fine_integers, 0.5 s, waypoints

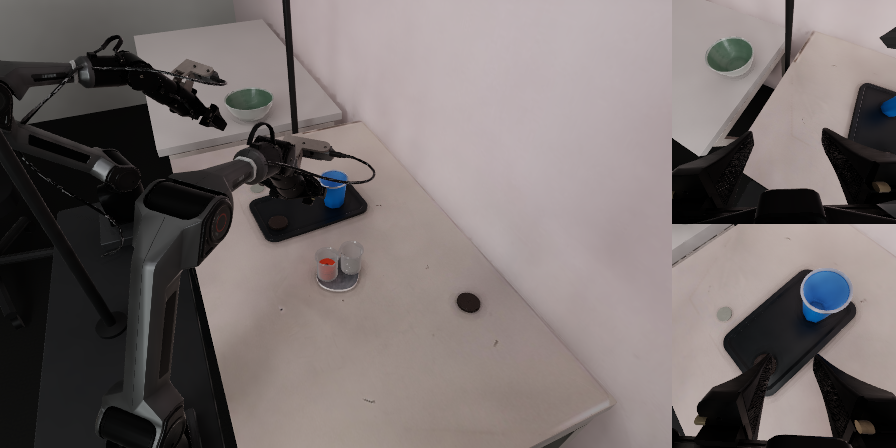R 353 105 94, 32 42 -85, 77 -63 -2, 52. L 220 394 166, 55 29 -78, 50 -86 3, 94. Camera 142 -600 702, 29 67 -69, 92 -39 0
35330,10478,9415,-25339,-11906,-7142,5237,21981,39417,16560,-27398,-7540,-9688,9373

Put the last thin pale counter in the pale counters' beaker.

32868,18118,9547,-24226,-12737,-7610,5254,22774,43407,16381,-27339,-9870,-7231,9380
